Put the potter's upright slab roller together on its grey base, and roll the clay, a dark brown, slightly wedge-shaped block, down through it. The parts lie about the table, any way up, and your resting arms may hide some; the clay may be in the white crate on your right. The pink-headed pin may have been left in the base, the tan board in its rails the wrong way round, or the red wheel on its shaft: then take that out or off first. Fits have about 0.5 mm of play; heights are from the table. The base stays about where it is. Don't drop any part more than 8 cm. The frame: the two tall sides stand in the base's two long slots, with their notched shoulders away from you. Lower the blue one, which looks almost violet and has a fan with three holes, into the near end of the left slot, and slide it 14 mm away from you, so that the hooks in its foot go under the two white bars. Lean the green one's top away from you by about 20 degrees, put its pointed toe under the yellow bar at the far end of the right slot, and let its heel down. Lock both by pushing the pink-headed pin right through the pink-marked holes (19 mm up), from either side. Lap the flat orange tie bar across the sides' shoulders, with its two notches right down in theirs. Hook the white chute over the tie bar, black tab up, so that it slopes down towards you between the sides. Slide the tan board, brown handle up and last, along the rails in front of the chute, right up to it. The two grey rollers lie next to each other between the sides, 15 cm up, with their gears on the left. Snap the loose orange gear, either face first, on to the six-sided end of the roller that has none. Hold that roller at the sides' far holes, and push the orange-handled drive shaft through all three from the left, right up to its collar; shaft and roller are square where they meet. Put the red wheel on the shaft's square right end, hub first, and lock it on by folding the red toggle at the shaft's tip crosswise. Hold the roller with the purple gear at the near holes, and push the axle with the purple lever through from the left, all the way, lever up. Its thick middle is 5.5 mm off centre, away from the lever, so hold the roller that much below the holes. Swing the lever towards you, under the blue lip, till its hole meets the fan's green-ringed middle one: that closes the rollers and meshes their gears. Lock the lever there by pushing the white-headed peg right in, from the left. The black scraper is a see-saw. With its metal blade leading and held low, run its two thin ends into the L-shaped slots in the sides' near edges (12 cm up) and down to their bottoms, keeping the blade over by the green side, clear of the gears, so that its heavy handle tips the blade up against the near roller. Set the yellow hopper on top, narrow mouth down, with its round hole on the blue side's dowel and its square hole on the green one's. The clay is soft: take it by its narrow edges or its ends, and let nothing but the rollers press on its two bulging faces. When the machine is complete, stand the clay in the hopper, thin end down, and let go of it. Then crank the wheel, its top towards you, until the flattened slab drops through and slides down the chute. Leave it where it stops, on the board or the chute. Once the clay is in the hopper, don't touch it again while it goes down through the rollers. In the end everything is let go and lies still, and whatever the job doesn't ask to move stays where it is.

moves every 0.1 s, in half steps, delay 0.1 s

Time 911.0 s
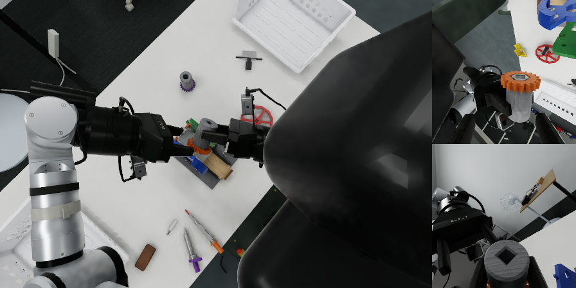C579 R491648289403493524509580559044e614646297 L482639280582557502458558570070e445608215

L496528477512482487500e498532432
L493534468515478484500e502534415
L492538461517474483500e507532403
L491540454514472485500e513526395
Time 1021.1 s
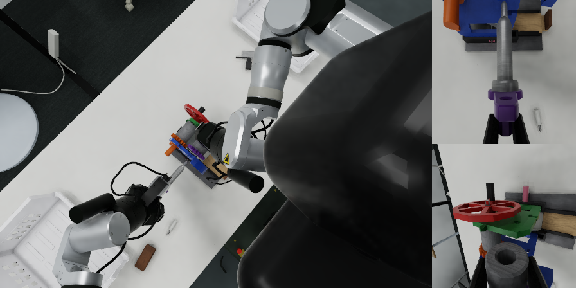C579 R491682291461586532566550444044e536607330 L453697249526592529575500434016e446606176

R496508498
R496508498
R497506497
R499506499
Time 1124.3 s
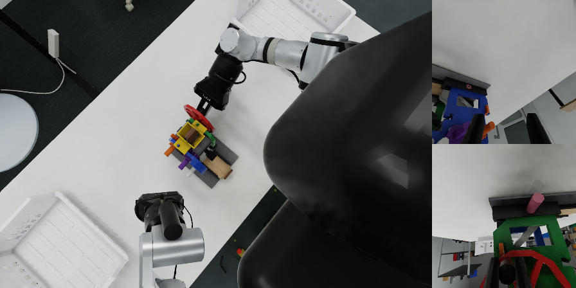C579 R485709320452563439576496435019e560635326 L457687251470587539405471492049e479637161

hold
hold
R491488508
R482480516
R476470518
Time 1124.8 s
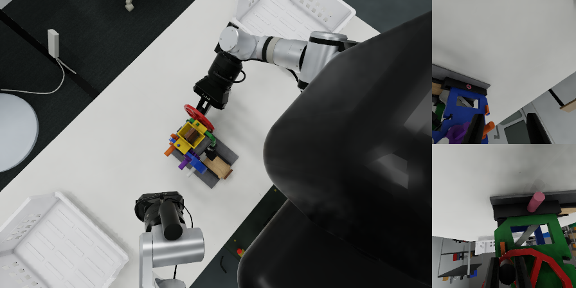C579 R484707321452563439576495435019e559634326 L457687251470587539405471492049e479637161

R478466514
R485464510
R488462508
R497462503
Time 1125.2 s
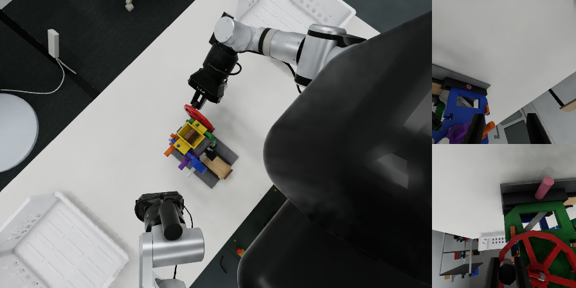C579 R481700324452563439576495435019e559632329 L457687251470587539405471492049e479637161

R501462499
R507464493
R510466491
R518470487
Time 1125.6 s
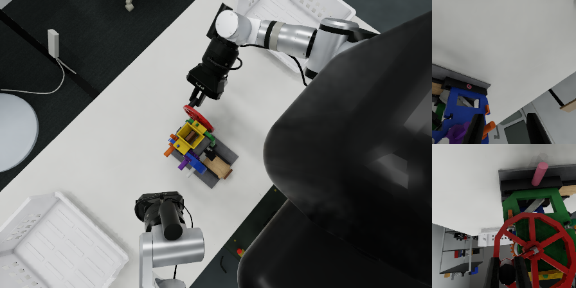C579 R481693323452563439576495435019e565632331 L457687251470587539405471492049e479637161

R521474484
R522482483
R522488483
R519492486
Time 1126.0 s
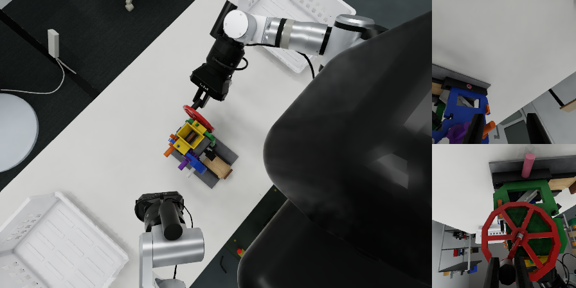C579 R485688320452563439576496435019e573632333 L457687251470587539405471492049e479637161

R521496484
R522498483
R521500484
R521504484
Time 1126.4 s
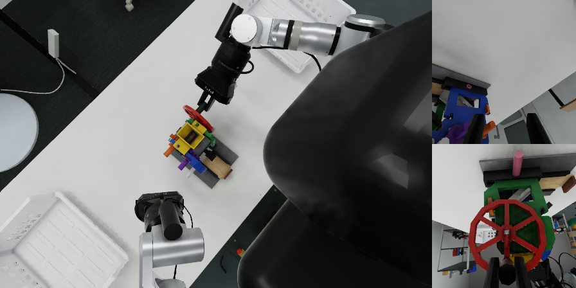C579 R489687316452563439576496435019e579632333 L457687251470587539405471492049e479637161

R522506483
R521508484
R519512486
R518514487
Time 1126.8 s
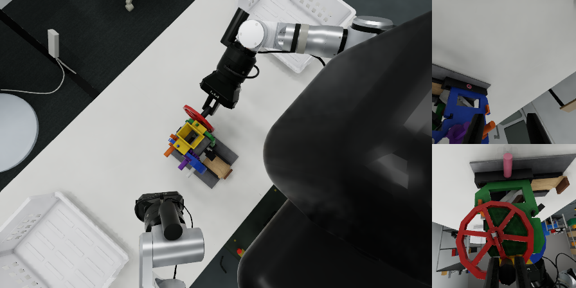C579 R492688313452563439576496435019e583633333 L457687251470587539405471492049e479637161

R516514488
R515512490
R513514491
R512516492
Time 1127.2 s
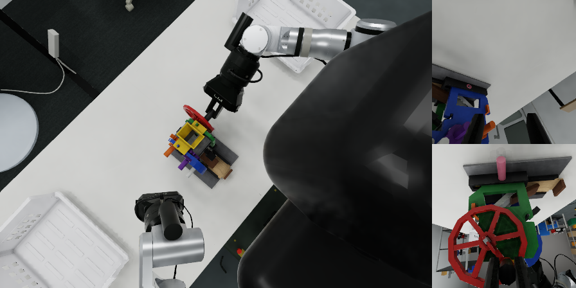C579 R495690311451562439576496435019e586634332 L457687251470587539405471492049e479637161

R509516492
R507514493
R509514495
R507512493
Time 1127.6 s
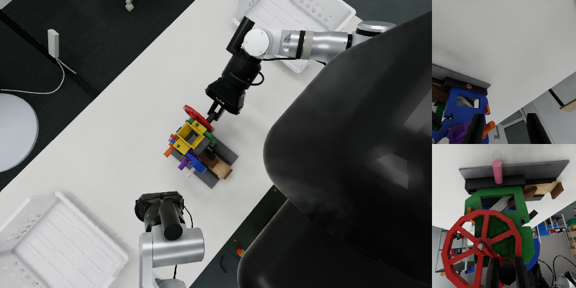C579 R496692310451562439576496435019e587634331 L457687251470587539405471492049e479637161

R506512495
R504512496
R506512498
R504512496
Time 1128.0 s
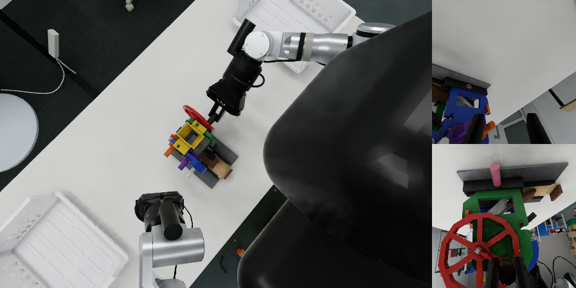C579 R497693310451562439576496435019e587635331 L457687251470587539405471492049e479637161

R504512496
R504514496
R503514497
R503512497
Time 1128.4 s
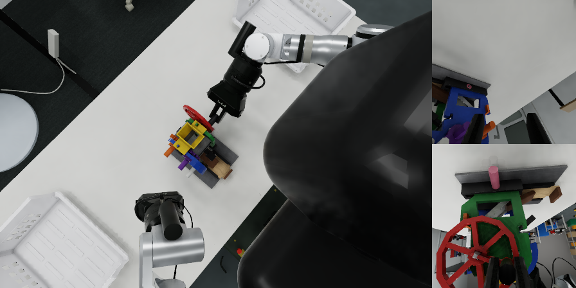C579 R497695309452562439576496435019e587636330 L457687251470587539405471492049e479637161

R503512497
R503512497
R503510497
R501506499
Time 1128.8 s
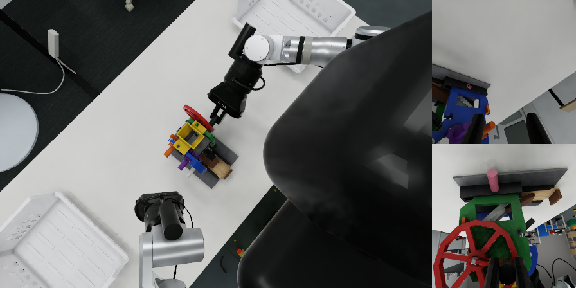C579 R498696309452563439576496435019e587636329 L457687251470587539405471492049e479637161

R501504499
R501504499
R501504499
hold
hold
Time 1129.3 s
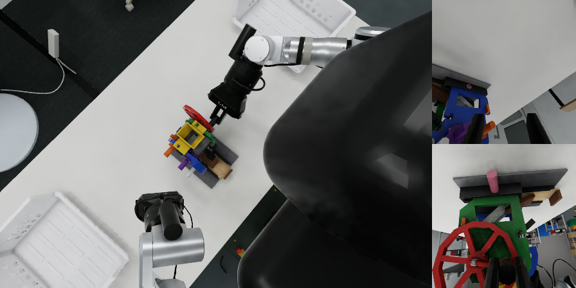C579 R498697309452563439576496435019e587636329 L457687251470587539405471492049e479637161

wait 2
R501502501500500500514
R501500501500500500512
R500500500499500499509
hold
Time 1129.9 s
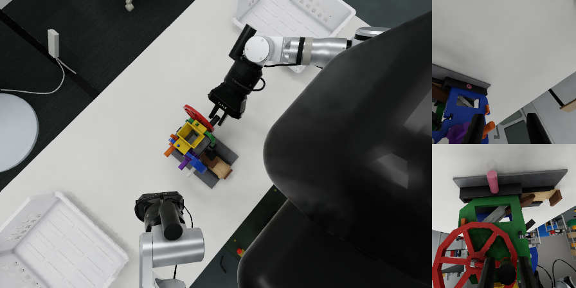C579 R498697309452563439576496435029e587636329 L457687251470587539405471492049e479637161

hold
hold
R509486513
R520474525
R525470534
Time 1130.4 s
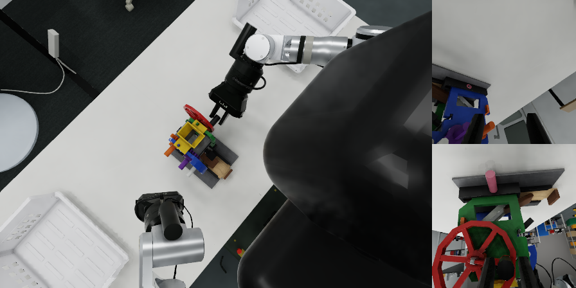C579 R499695310452562438576495436029e588635330 L457687251470587539405471492049e479637161

R526472533
R517484519
R507496507
hold
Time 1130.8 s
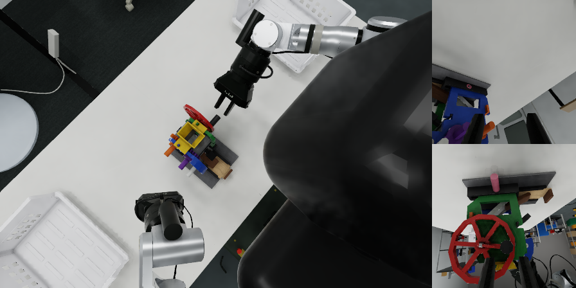C579 R502691315452563439576495435029e592632332 L457687251470587539405471492049e479637161

hold
hold
hold
hold
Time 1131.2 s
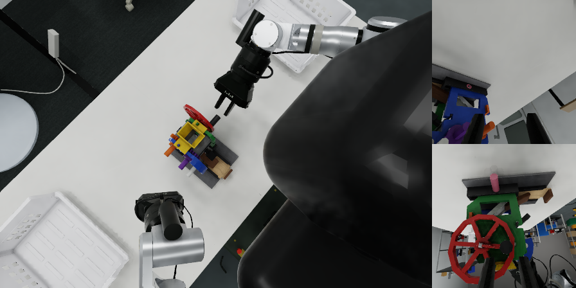C579 R502691315452563439576495435029e592632332 L457687251470587539405471492049e479637161

hold
hold
hold
hold
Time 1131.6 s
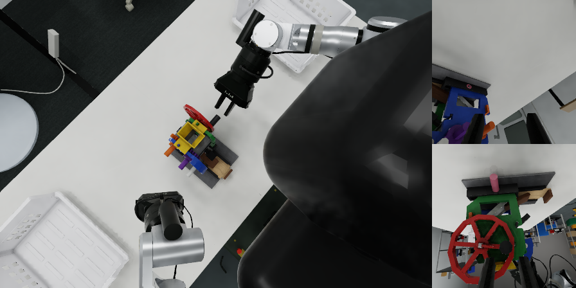C579 R503691315452563439576495435029e592632332 L457687251470587539405471492049e479637161

hold
hold
hold
hold
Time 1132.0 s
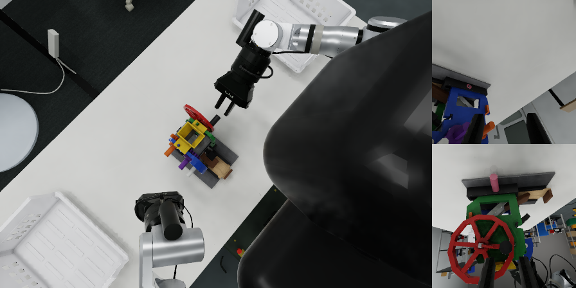C579 R503691315452563439576495435029e592632332 L457687251470587539405471492049e479637161

done
